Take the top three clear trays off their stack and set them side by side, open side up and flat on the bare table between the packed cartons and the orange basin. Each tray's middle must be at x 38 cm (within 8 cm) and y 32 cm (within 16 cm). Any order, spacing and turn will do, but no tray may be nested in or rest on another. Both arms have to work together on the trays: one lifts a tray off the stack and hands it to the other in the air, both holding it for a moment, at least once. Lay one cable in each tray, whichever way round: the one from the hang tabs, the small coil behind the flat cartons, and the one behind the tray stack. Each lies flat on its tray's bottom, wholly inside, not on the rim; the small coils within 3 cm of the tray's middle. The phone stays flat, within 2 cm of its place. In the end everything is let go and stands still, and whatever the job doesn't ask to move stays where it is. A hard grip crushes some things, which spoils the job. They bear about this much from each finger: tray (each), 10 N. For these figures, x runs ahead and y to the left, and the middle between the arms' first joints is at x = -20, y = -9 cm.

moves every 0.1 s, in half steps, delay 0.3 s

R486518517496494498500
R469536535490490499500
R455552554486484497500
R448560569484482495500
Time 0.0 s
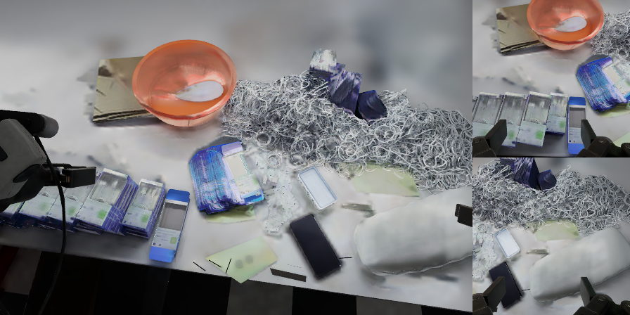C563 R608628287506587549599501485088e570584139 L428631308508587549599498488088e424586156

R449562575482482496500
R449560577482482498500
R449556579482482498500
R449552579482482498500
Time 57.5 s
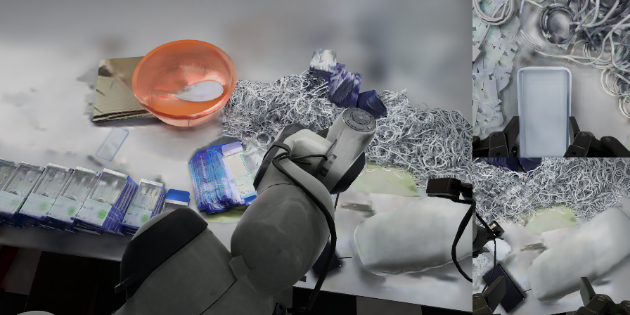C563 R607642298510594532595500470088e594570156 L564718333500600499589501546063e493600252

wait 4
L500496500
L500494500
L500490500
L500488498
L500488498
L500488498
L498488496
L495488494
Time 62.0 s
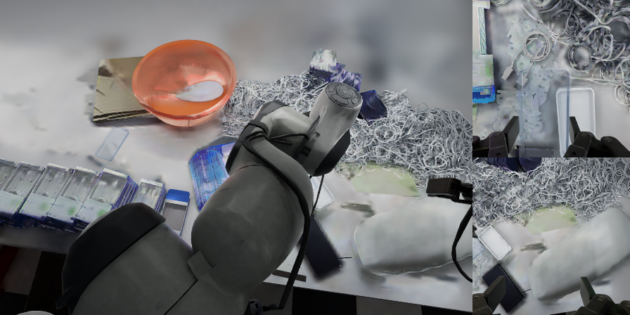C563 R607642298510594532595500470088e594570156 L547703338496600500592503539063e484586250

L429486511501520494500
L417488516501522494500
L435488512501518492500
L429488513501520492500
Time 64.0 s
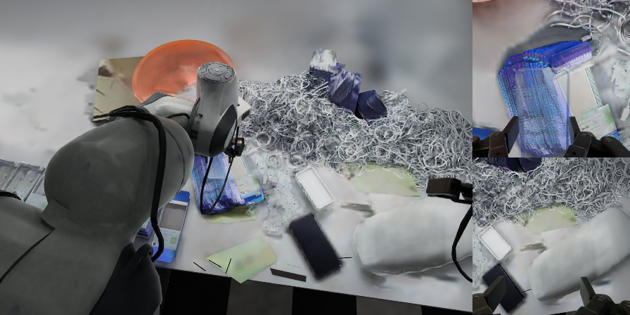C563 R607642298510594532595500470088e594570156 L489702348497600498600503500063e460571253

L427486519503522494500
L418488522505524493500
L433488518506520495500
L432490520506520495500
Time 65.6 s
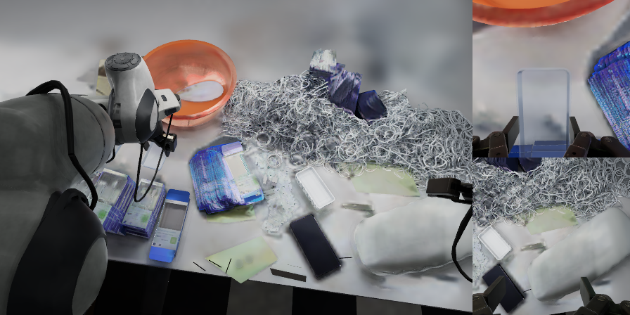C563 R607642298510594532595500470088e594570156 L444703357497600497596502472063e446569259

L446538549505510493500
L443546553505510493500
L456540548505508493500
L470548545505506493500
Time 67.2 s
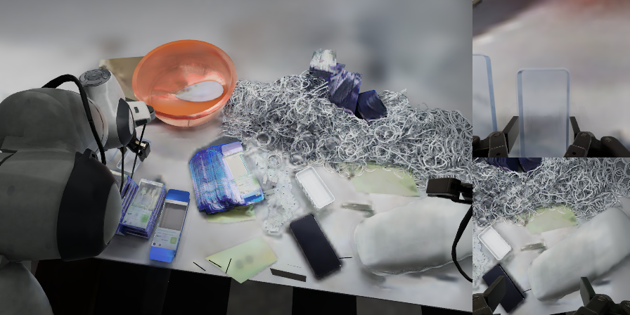C563 R607642298510594532595500470088e594570156 L421721362496600497593503465063e444580274

L507510528507502491500
L506506526507502491500
L507504528507502491500
L506504526507502491500
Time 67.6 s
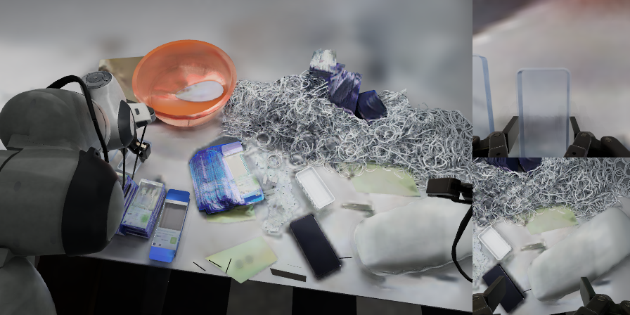C563 R607642298510594532595500470088e594570156 L421723363496600497593503464063e444581275

L504504522505502493500
L501504514
L503504508
L504502504
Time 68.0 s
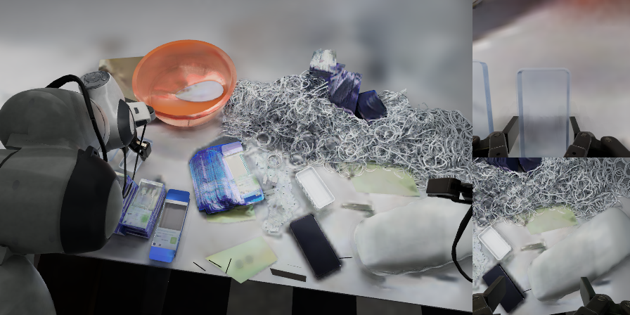C563 R607642298510594532595500470088e594570156 L421723365498600499593501464063e443581276

hold
hold
hold
hold
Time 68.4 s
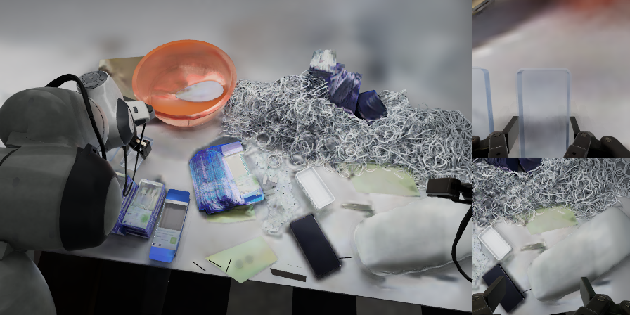C563 R607642298510594532595500470088e594570156 L421724366500600500593500464063e442582276

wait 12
L498498496
L498498496
L498498496500498502525
L498498496500498500525
L500500496500498500525
L500500498500498500513
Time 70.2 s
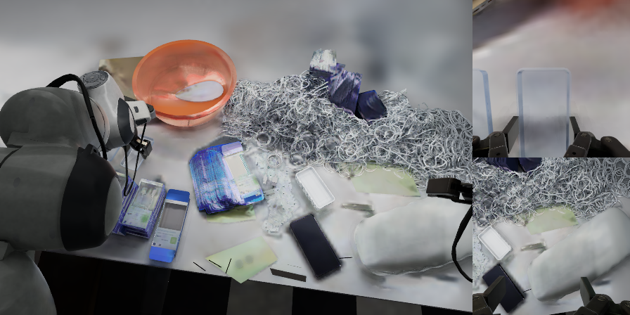C563 R607642298510594532595500470088e594570156 L422724366500600500593500463063e442582277

hold
hold
hold
hold
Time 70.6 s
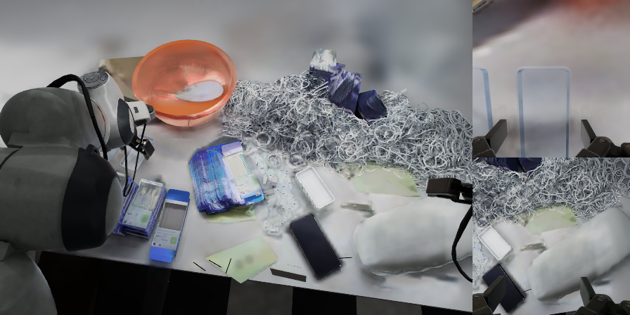C563 R607642298510594532595500470088e594570156 L421724366499600500593500463088e443582276

hold
hold
hold
hold
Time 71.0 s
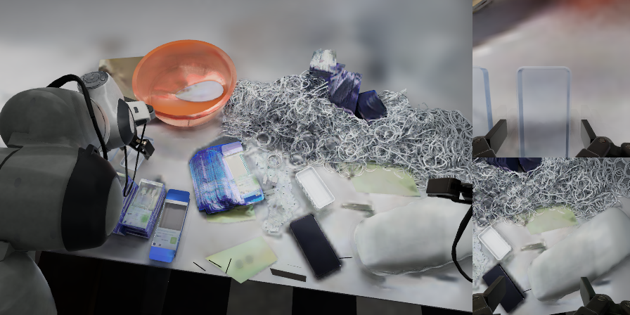C563 R607642298510594532595500470088e594570156 L421724366499600500593500464088e443582276

L502476498500498500500
L502454496500496500500
L503418494500492500500
L505392488498488500500
L526374478496484500500
L545366470494482503500
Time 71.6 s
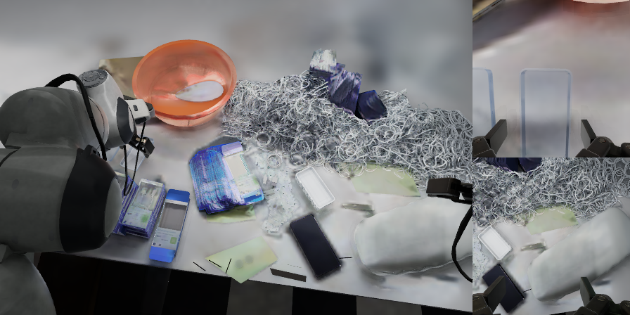C563 R607642298510594532595500470088e594570156 L422722367500600501594501466088e443580275

L567396466494484503500
L581430464494486503500
L583462466494488505500
L581486468495488507500
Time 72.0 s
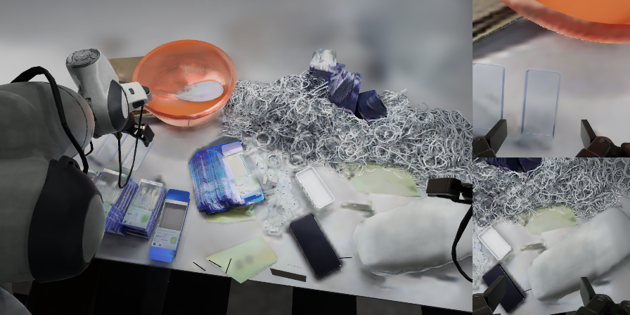C563 R607642298510594532595500470088e594570156 L427705367501600502597499475088e442573266

L580496473495490507500
L580498475497490506500
L553496483497494506500
L553494483499494506500
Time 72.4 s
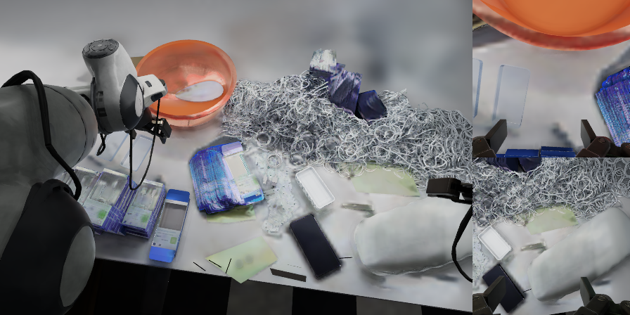C563 R607642298510594532595500470088e594570156 L442698363502600501599498484088e444569259

L557492483499492506500
L570492479499490506500
L555492485499494506500
L561492482499494506500
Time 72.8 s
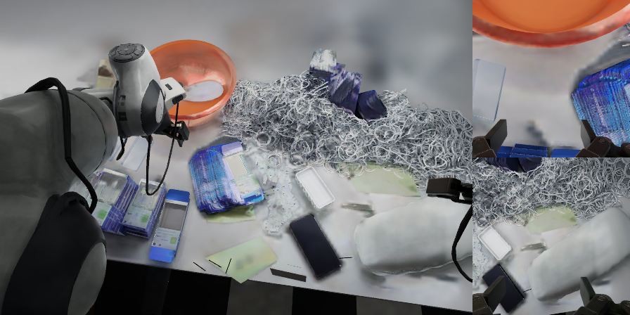C563 R607642298510594532595500470088e594570156 L453698360502600500599498489088e447569258

L563494482499494506500
L573492481499490506500
L553492485499494506500
L557492487501494506500
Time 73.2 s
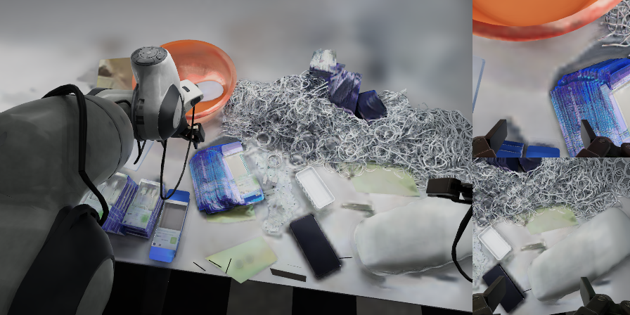C563 R607642298510594532595500470088e594570156 L464698357502600500600498495088e450568256

L561492488501492506500
L573492487501490506500
L556490493501494506500
L560492495501494508500
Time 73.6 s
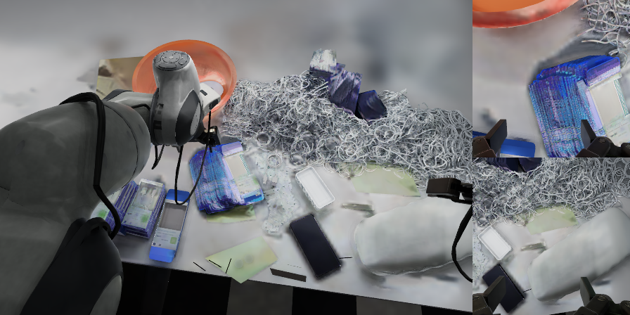C563 R607642298510594532595500470088e594570156 L475699354502600499600498501088e452568255

L564492496501492508500
L576494493501490508500
L558496499501494508500
L560498499499494508500
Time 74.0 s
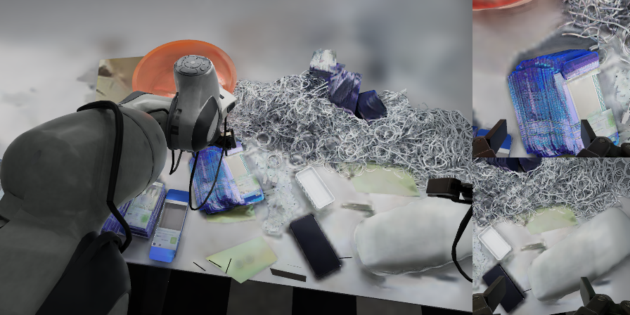C563 R607642298510594532595500470088e594570156 L486698350503600499600497507088e454568254

L562502500499492508500
L574504499499490508500
L558506503499492510500
L564508502499492510500
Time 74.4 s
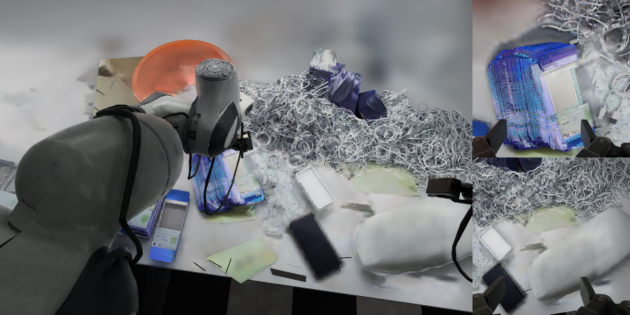C563 R607642298510594532595500470088e594570156 L497697347504600500599496512088e457569252

L568508502499492510500
L578508501499490510500
L561508504499492510500
L565508504499492510500
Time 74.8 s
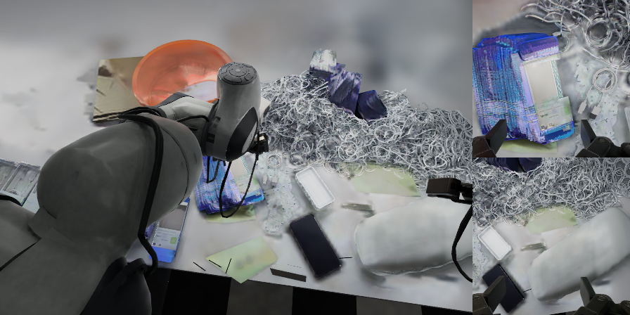C563 R607642298510594532595500470088e594570156 L508697344504600500598496518088e460570252

L568508502499492508500
L580508501499490508500
L562508502499492508500
L568510502499492508500
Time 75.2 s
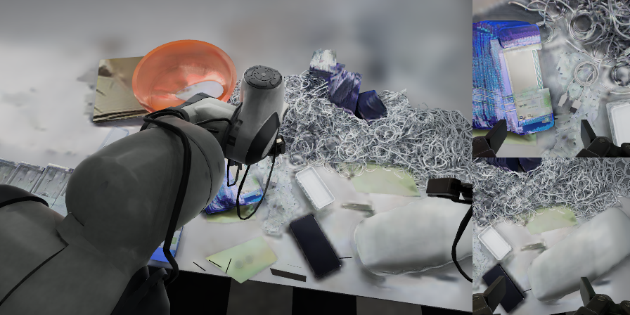C563 R607642298510594532595500470088e594570156 L519696342503600500597497524088e464572252

L572510501499490508500
L584510498499488508500
L566510502499492508500
L572512501499492508500
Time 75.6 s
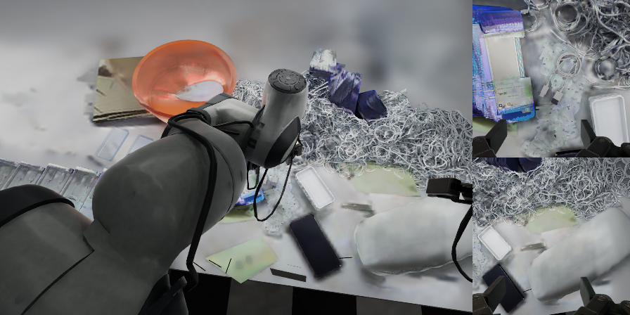C563 R607642298510594532595500470088e594570156 L528696340503600500596497529088e467574252

L576512501499492508500
L586512498499490508500
L568512502499492506500
L572520501501492506500
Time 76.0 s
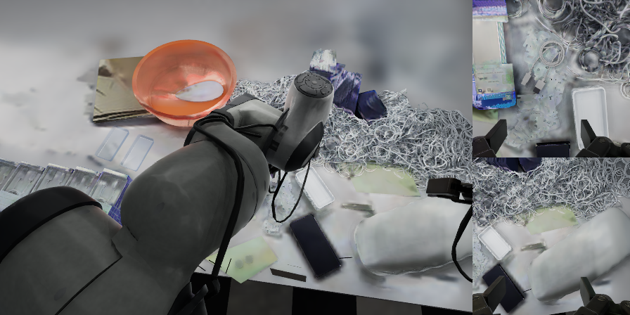C563 R607642298510594532595500470088e594570156 L540696337503600500594498535088e473577252

L570526502499490506500
L572526499499490506500
L568526500499490506500
L555534503499494506500
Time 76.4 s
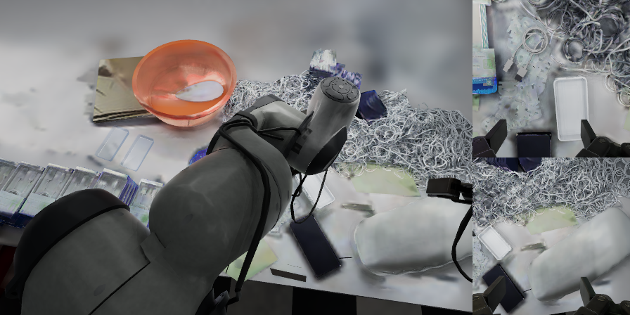C563 R607642298510594532595500470088e594570156 L551696334502600500592498540088e477581252

L537540507499496506500
L523544508498498504500
L517542508
L515536509498498504500
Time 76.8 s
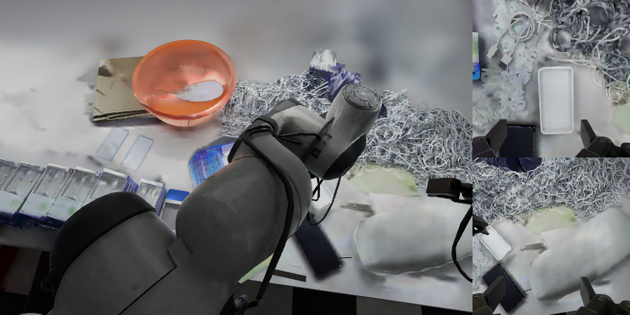C563 R607642298510594532595500470088e594570156 L559698333502600500590498544088e482585253

L519532510
L519530510
L519532510
L519530508
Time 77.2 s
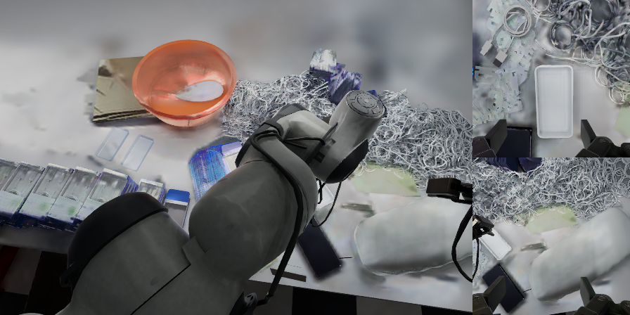C563 R607642298510594532595500470088e594570156 L561703332500600500589500545088e484588253

L517524510
L515520511
L513516511
L513514511
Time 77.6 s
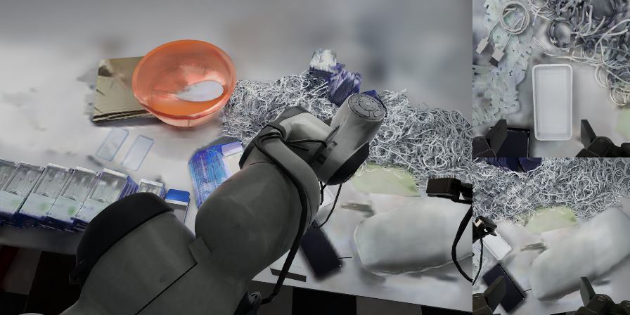C563 R607642298510594532595500470088e594570156 L562705332499600500589501545088e485590254

L513514511
L511514509
L507512507
L501508506
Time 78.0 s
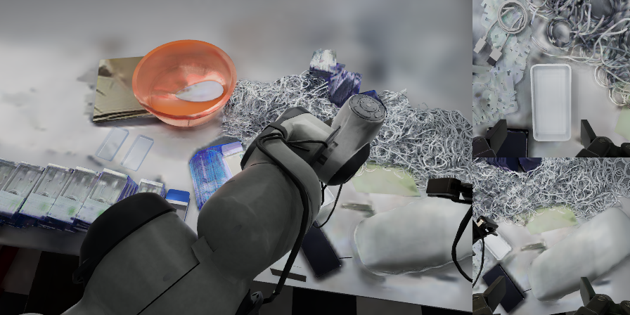C563 R607642298510594532595500470088e594570156 L563706332499600500589500545088e486591254

L498500504
L496496500
L496494496
L495494494
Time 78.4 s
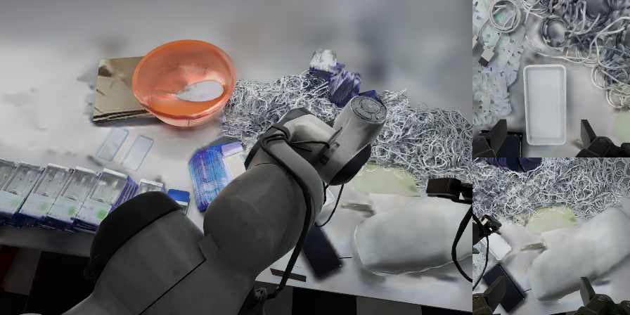C563 R607642298510594532595500470088e594570156 L564708334500600500589500545088e487593256

L495496494
L495496494
L496496496
L496496496
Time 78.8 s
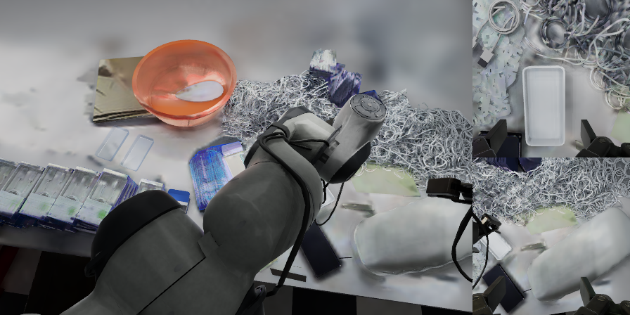C563 R607642298510594532595500470088e594570156 L564708334500600500589500546088e487594256

L496496498
L496496498
L496496498
L496498498
L496498498
L494500499
L494502499
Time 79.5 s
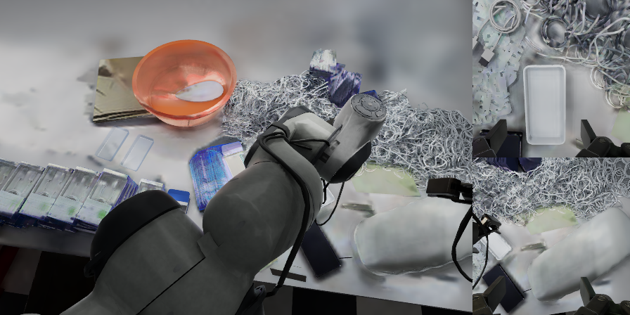C563 R607642298510594532595500470088e594570156 L564708334500600499589501545088e487593256

L494502499
L496502498
hold
hold
hold
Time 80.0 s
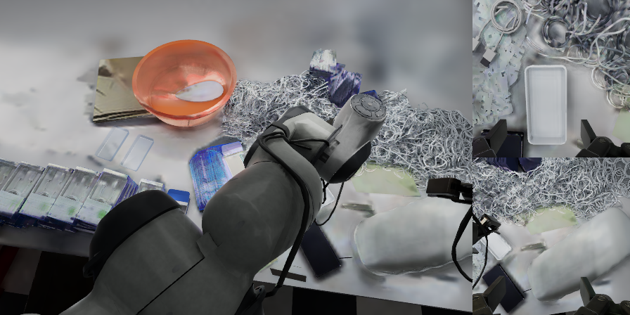C563 R607642298510594532595500470088e594570156 L564708333499600499589501545088e487593256

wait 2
L500518504500498498500
L499532506
L501532506
L503540510
L505542512500496498500
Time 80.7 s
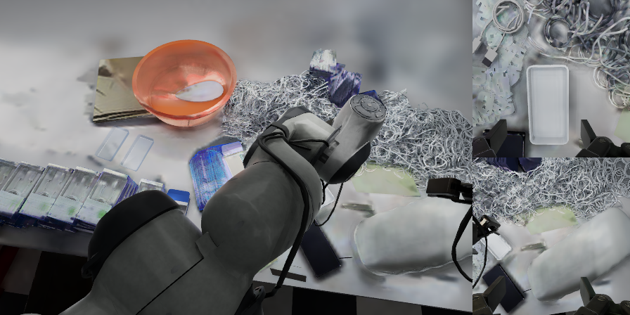C563 R607642298510594532595500470088e594570156 L563708333499600499589501545088e487593256

L507542513
L507542513
L509536513
L511532513
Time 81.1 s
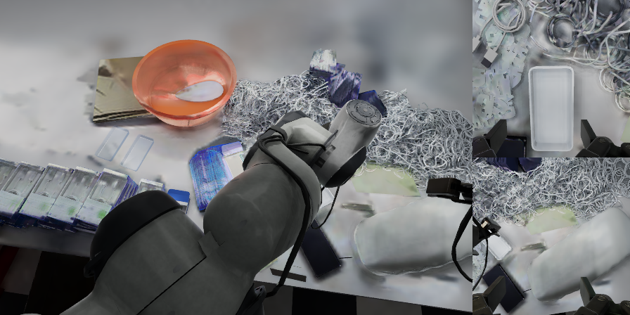C563 R607642298510594532595500470088e594570156 L562712333498600499589502546088e487593256

L511532513
L511532513
L511530513500496496500
L513524513500496496500
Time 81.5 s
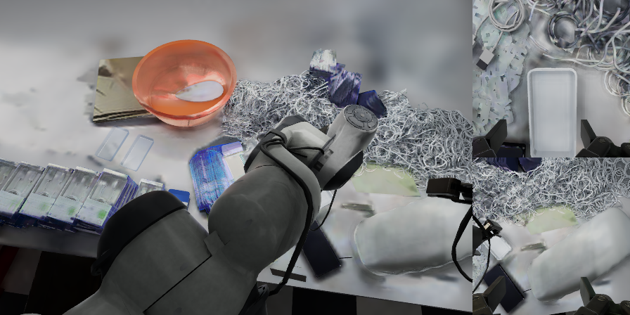C563 R607642298510594532595500470088e594570156 L561715333498600500589502545088e488595257

L513520511500496496500
L513516511498496496500
L513514511498496496500
L513514513498496496500
